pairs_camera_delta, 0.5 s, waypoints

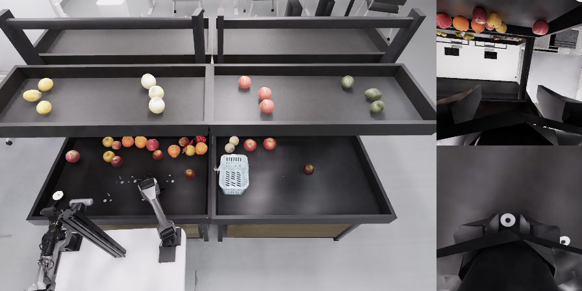R -445 369 1731, -1 60 80, -89 37 -28, 29. L -902 334 1436, -12 -69 71, -99 16 0, 86. Camera 1627, 0 -60 -80

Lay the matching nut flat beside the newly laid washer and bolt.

R: position x=-12 y=-86 z=+5 rotation rx=-0.7 ry=+0.4 rz=-0.2 grip=-1 | L: position x=+0 y=+0 z=+0
